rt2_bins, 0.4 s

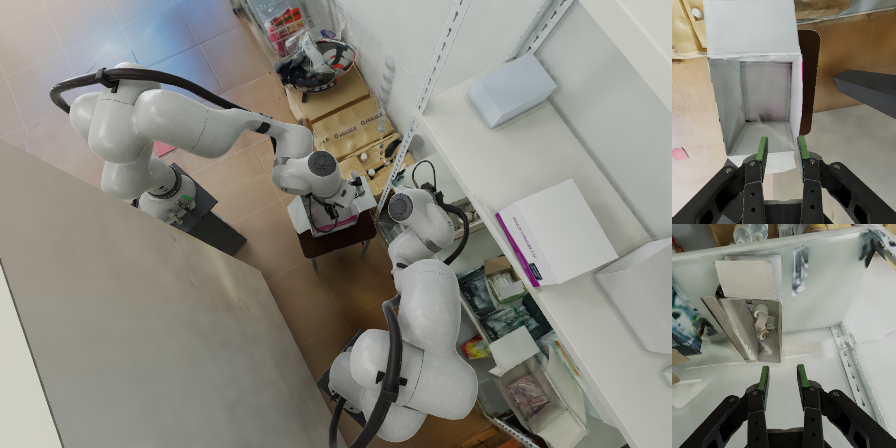R 547 -306 983, 55 -23 -80, 43 90 4, 38. L 303 -31 944, -2 -4 -100, -48 -88 5, 39. Camera 73 -277 2141, 17 15 -97, 66 -75 -1

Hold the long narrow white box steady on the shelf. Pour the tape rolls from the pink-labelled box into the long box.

0 128 128 128 128 128 128 149 128 128 128 128 128 128 147
